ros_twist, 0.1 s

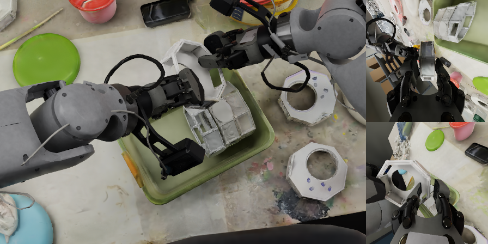R 512 -44 223, 7 83 -55, 75 -40 -52, 30. L 433 -1 268, 33 -67 -66, -16 65 -74, 37. Camera 188 24 1027, 25 -2 -97, -8 -100 0

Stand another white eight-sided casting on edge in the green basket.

right_twist: {linear: {x: 0.012, y: -0.091, z: 0.093}, angular: {x: 0.00, y: 0.00, z: 0.00}}
right_gripper: {position: 0.030}
left_twist: {linear: {x: 0.000, y: 0.000, z: 0.000}, angular: {x: 0.00, y: 0.00, z: 0.00}}
left_gripper: {position: 0.000}
